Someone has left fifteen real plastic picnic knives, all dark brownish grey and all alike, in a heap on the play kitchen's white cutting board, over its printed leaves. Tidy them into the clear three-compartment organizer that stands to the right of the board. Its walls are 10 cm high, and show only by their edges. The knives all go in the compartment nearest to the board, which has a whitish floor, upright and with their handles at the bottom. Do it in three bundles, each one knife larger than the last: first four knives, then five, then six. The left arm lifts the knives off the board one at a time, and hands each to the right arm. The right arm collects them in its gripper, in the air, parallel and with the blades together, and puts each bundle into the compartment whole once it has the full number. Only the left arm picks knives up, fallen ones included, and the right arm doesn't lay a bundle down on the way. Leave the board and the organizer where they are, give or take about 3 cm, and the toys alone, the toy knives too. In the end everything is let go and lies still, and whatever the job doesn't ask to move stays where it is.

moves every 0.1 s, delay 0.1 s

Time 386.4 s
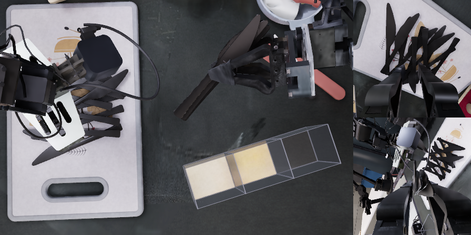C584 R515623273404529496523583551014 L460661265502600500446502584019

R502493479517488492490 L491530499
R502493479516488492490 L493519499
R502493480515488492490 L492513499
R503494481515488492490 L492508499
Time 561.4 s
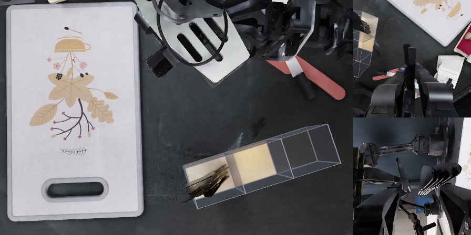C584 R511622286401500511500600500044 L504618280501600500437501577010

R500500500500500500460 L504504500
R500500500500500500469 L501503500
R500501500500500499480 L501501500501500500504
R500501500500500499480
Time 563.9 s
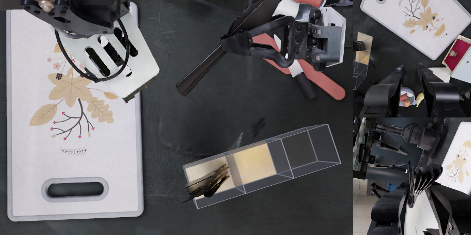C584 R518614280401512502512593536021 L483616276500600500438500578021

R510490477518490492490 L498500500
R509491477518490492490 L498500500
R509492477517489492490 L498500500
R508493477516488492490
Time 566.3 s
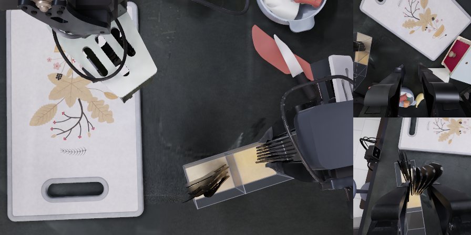C584 R529615248435574480476505597021 L483617276500600500437500578021

R502504487506493494490
R501502490504496496490
R501500492501498498490
R500499495
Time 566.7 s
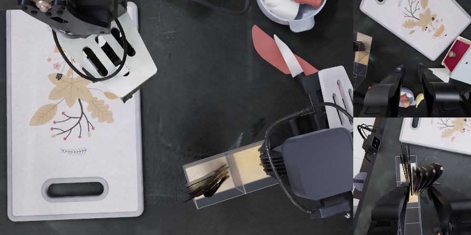C584 R530617246440578482470500595021 L483617276500600500437500578021

R500500495
R500500496
R500499495
R500500496
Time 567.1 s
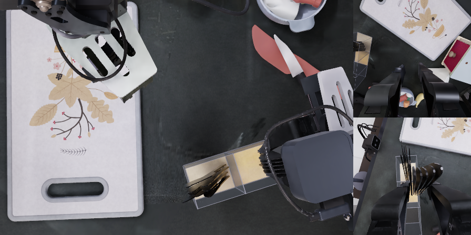C584 R530617245441578482469499595021 L483617276500600500437500578021

R500500497
hold
hold
hold
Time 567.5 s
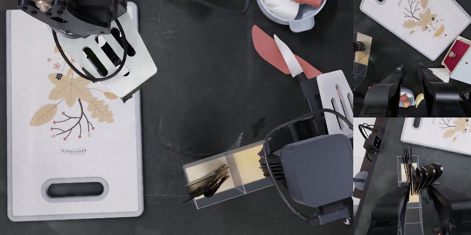C584 R530617244441578481469500595021 L483617276500600500437500578021

R495507496
R489514491
R484523486500500501490
R481529485500499502490
R484528487
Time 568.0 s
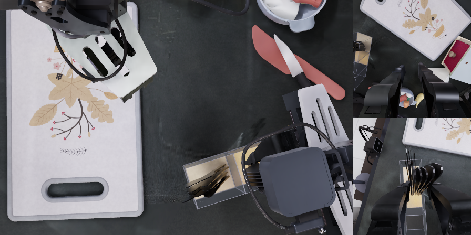C584 R525621241440578481470501595021 L483617276500600500437500578021

R491534493
R497541497
R500540499
R502539501
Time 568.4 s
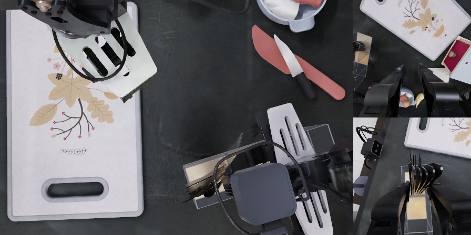C584 R521633238440577480470501595021 L483617276500600500437500578021

R504536502
R504532502
R504524502
R504520502
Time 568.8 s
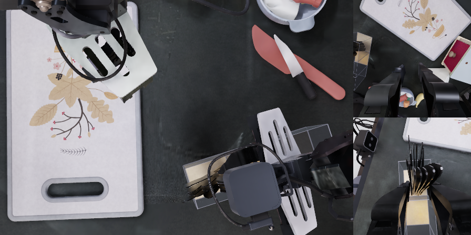C584 R521643238439577480470501595021 L483617276500600500437500578021

R505518502501500498490
R505517502
R505515502
R504511502
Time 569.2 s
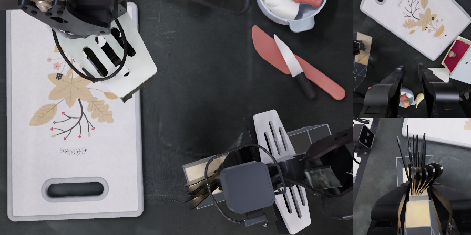C584 R521648238440578481470501595021 L483617276500600500437500578021

R504511502502499498490
R504511502
R505512502
R504510501
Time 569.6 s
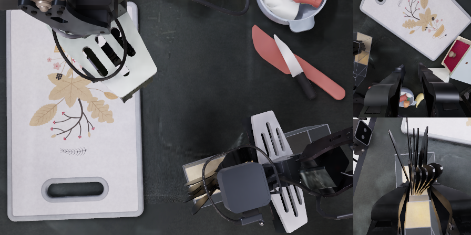C584 R522651238441579481470500595021 L483617276500600500437500578021

R504508502
R504506502
R504504502
R505504502
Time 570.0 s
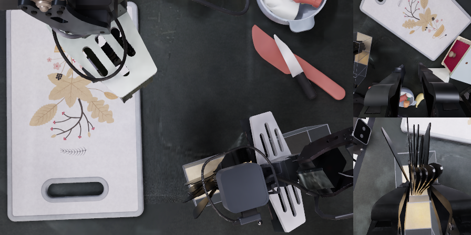C584 R521652238441579481470500595021 L483617276500600500437500578021

R505504502
R505504502
R503502501
R502500501
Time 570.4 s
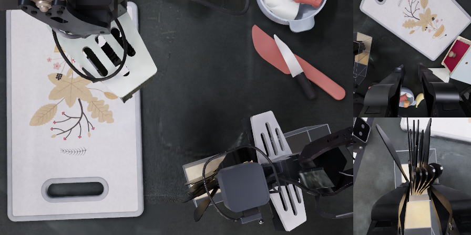C584 R522653238442579482469500595021 L483617276500600500437500578021

hold
hold
hold
hold
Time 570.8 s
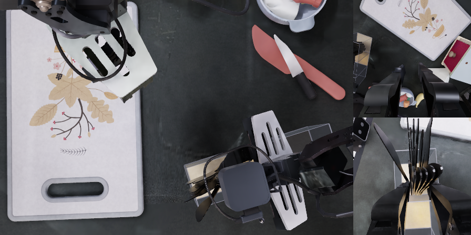C584 R523654238442579482469500595021 L483617276500600500437500578021

R500499500500500500514
R500499500500500500508
R500499500500500500506
hold
hold
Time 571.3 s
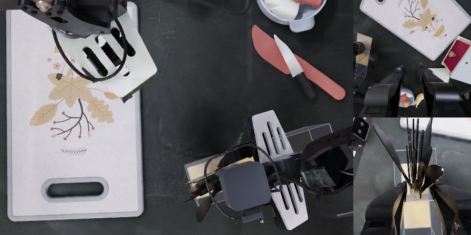C584 R523653238442579482470500595030 L483617276500600500437500578021

hold
R503495500
R506490502
R512482504
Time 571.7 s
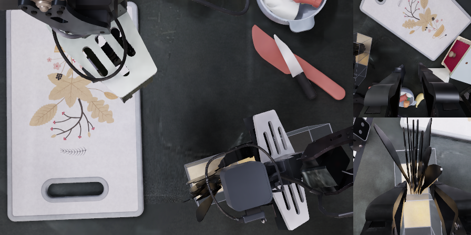C584 R523652238442579482469499595029 L483617276500600500437500578021

R517477505
R521466506
R523460507
R521453506
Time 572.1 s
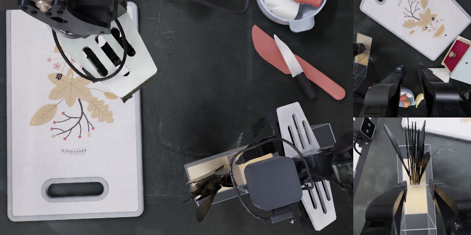C584 R529642240442579482469499595029 L483617276500600500437500578021

R517449505
R512452503
R510457502
R504473501
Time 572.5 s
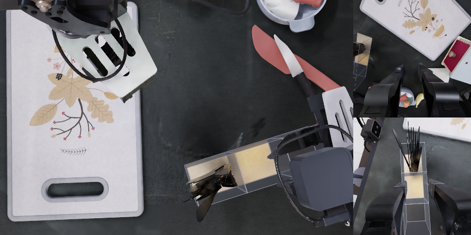C584 R536626243442579482469499595029 L483617276500600500437500578021

R500487500
R498496499
R497497499
R497497498
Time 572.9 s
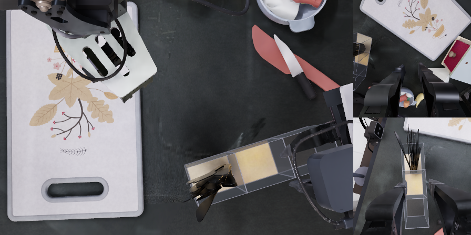C584 R538622243442580482469500595029 L483617276500600500437500578021

R496498498
R497499499
R498501499
R499501499
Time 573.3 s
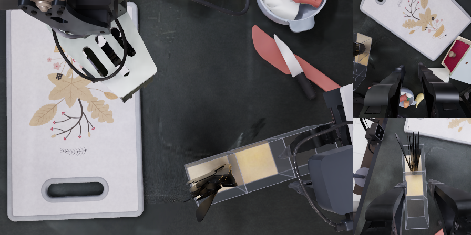C584 R537621243442579481469500595029 L483617276500600500437500578021

R499501500
hold
hold
hold
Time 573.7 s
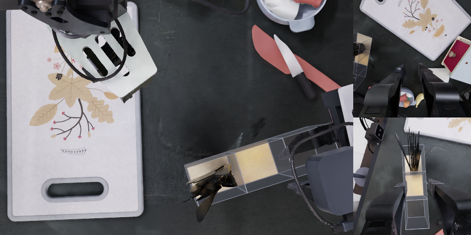C584 R537621243442579482469500595029 L483617276500600500437500578021

hold
hold
hold
hold
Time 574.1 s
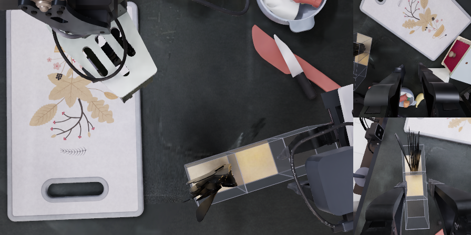C584 R537621242442579482469500595029 L483617276500600500437500578021

hold
hold
hold
hold
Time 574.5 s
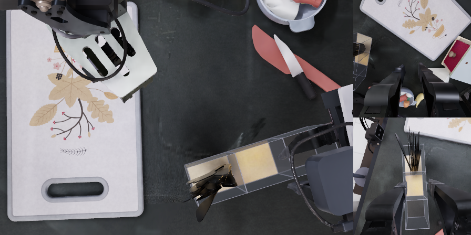C584 R537621242442579482469500595029 L483617276500600500437500578021

hold
hold
hold
hold
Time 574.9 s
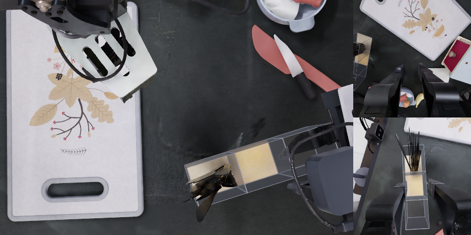C584 R537621242442579481469500595029 L483617276500600500437500578021

done
